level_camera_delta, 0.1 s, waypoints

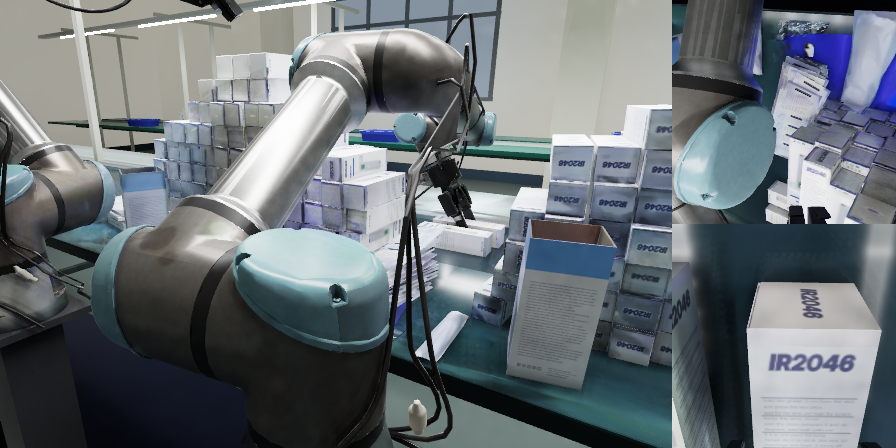R 334 313 1053, 41 87 -28, 56 0 83, 63. L -164 -128 746, 61 78 10, -72 50 48, 5. Camera 347, 0 29 96, 100 0 0

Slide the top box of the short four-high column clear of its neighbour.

R500460492500500499499 L500499500500499500501
